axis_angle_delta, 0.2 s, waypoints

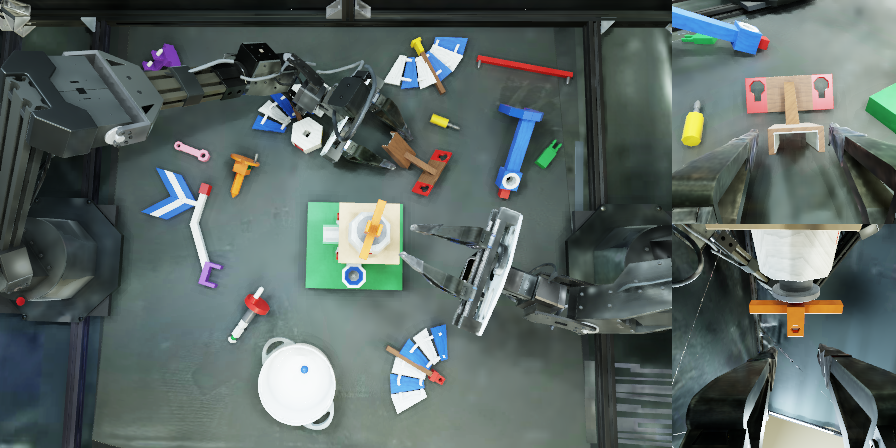R 25 -87 206, 35 94 0, -94 35 0, 27. L 188 -92 26, -49 -84 -24, -86 51 -1, 50. Camera 2 -4 694, 9 2 -100, 1 -100 -2

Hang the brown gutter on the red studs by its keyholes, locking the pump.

right position: 0.0 0.0 0.0; gripper: 2.8
left position: -0.2 -0.3 0.2; rotation: -0.75 -0.01 0.66 0.1
